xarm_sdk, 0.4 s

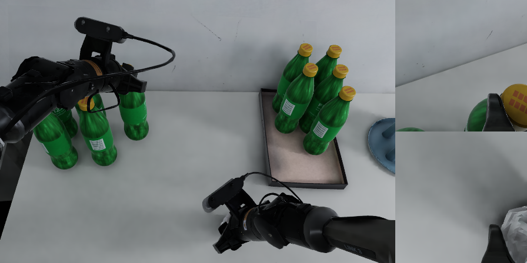R 226 -124 21, 25 19 -95, 60 -80 0, 37. L 466 93 239, 69 -30 -65, -39 -92 1, 27. Camera 2 -8 721, 56 -6 -83, -4 -100 5
right.set_servo_cartesian([226.2, -123.9, 21.2, 180.0, -18.4, 36.9])
right.set_gripper_position(309)
left.set_servo_cartesian([465.9, 92.6, 239.3, 179.0, -49.2, -22.1])
left.set_gripper_position(227)

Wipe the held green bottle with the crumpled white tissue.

right.set_servo_cartesian([225.8, -125.2, 36.4, 180.2, -18.6, 36.8])
right.set_gripper_position(581)
left.set_servo_cartesian([478.6, 105.9, 241.2, 180.5, -50.4, -22.2])
left.set_gripper_position(0)
